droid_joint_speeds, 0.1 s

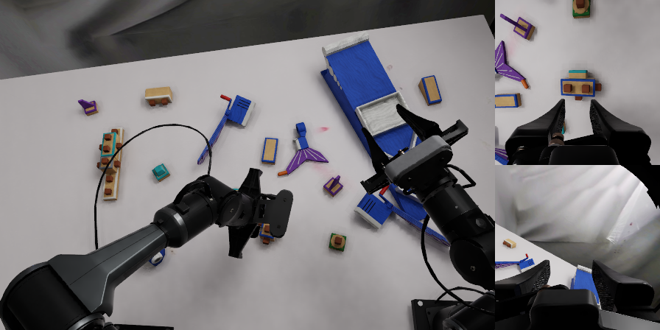R joints 24 49 -21 18 -20 -36, 293 -185 296, 93 34 -9, 35 -87 33, 55. L joints -40 97 -56 -10 41 71, 225 34 95, 11 -27 -96, -92 33 -20, 31. Camera -4 -1 843, 42 6 -91, -8 -99 -10

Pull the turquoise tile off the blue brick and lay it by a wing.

[0.00, 0.00, 0.00, 0.00, 0.00, 0.00, 0.46, -0.10, 0.36, -0.38, 0.24, 0.36, -0.33, 0.27]
